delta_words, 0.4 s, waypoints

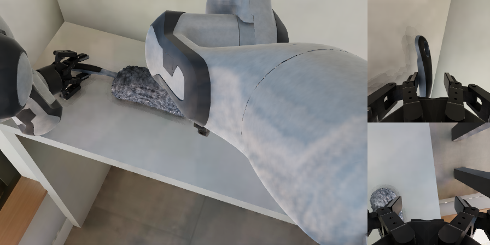R 59 660 430, -7 99 -7, -45 -10 -89, 85. L -278 856 720, 55 40 74, 3 -89 46, 42. Camera 907, 0 85 53, 100 0 0

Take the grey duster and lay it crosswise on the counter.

R right 0 tipaway 0 open 1 L right 4 away 7 tipnear 16 ccw 2 tipleft 11 open 20
